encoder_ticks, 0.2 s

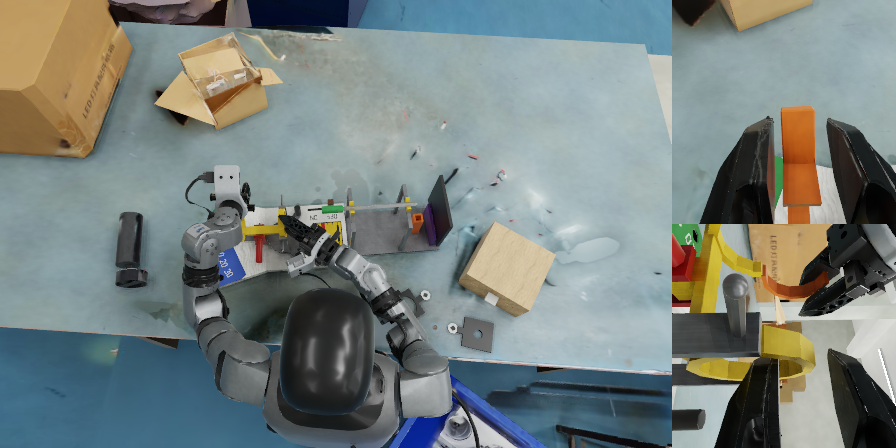R joints -39 -2 29 15 -70 -22 4, 324 133 127, 50 87 2, -1 -2 100, 26. L joints -45 45 12 -8 -74 78 46, 392 241 144, 83 11 -54, 12 -99 -2, 29. Camera -30 9 983, 38 1 -92, 8 -100 2
1607,2028,2377,2217,1247,1802,2093,26,1539,2558,2179,1957,1206,2931,2572,29

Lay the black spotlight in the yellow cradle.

1606,2032,2373,2214,1242,1814,2096,28,1531,2556,2186,1955,1209,2919,2576,32
